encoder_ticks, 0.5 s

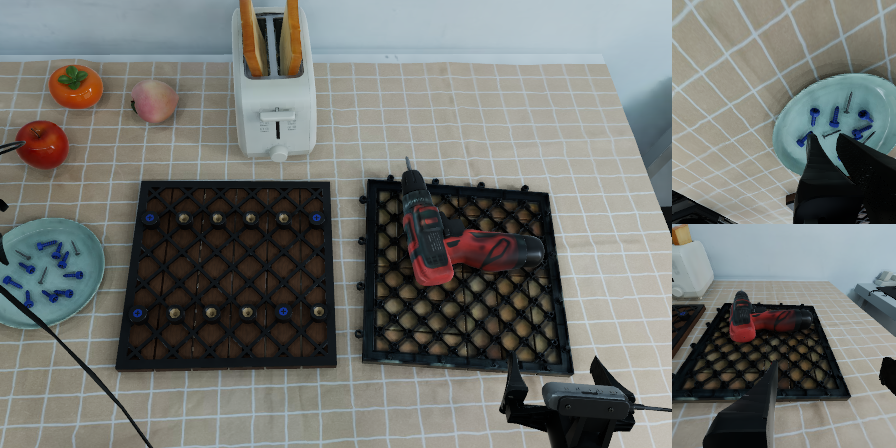R joints -3 0 1 -15 26 11, 168 -331 136, 91 -15 -38, -14 -99 6, 100. L joints 24 118 -90 -7 72 -36, 368 424 71, -5 -12 -99, 86 -52 2, 23. Camera -3 13 863, 47 -9 -88, -7 -100 7
2017,2053,2060,1882,2340,2175,100,2316,3390,1021,1972,2867,1642,23

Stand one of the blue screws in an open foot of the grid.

2017,2053,2060,1882,2340,2175,100,2320,3426,999,1963,2881,1638,22
